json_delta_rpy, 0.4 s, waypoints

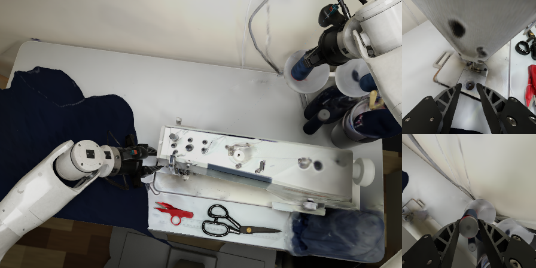R 593 -235 283, 28 23 -93, 64 -77 1, 32. L 344 127 32, 23 -63 -74, -94 -35 0, 31. Camera 164 -26 985, 28 4 -96, 14 -99 0

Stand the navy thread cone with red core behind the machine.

{"right": {"position": {"x": -24.9, "y": 111.5, "z": -16.5}, "rotation": {"roll": 0.6, "pitch": 0.0, "yaw": -6.5}, "grip": 0.27}, "left": {"position": {"x": -19.2, "y": 50.3, "z": 65.5}, "rotation": {"roll": 0.0, "pitch": 0.1, "yaw": -0.1}}}
